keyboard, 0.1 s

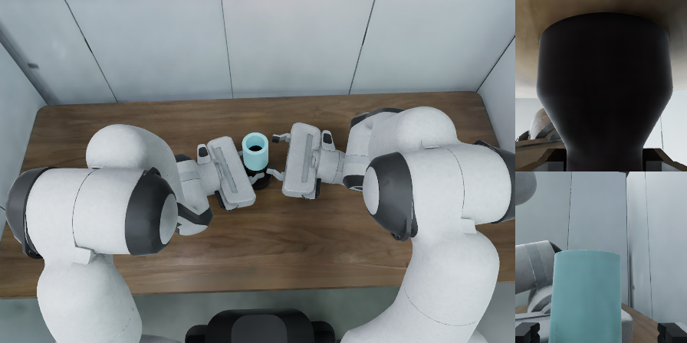R 24 895 534, -97 -15 16, 16 -1 99, 78. L -24 941 529, 92 14 36, -36 0 93, 44. Camera 1013, -2 88 48, 100 2 0

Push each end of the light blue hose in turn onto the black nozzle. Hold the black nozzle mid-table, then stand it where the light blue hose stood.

R> d10 r5 s3 l1 x1 L> d1 r5 w1 x44
